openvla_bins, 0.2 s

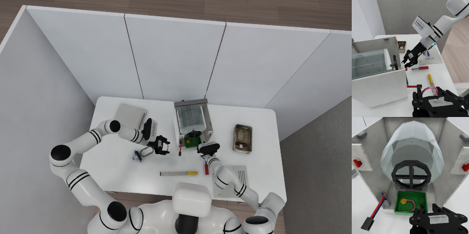R 149 155 1202, -17 -32 93, 97 -22 10, 24. L -46 152 1064, 65 34 68, -5 91 -41, 42. Camera 1269, 2 -41 -91

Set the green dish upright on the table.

129 122 129 132 129 143 90 128 128 128 128 128 128 0
